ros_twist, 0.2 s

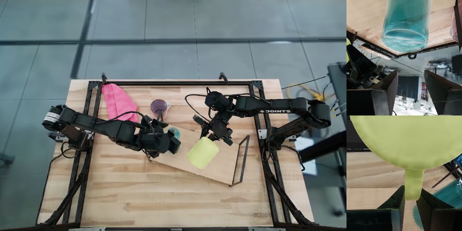R -47 -104 200, -67 59 -45, 46 81 37, 13. L 3 27 252, 51 -59 -63, 67 73 -15, 35. Camera -303 13 1038, 42 0 -91, 0 -100 0

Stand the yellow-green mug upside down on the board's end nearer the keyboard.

right_twist: {linear: {x: 0.053, y: -0.094, z: -0.137}, angular: {x: -0.69, y: -1.17, z: 0.28}}
right_gripper: {position: 0.000}
left_twist: {linear: {x: 0.288, y: 0.049, z: -0.058}, angular: {x: 0.47, y: 0.78, z: 0.56}}
left_gripper: {position: 0.036}
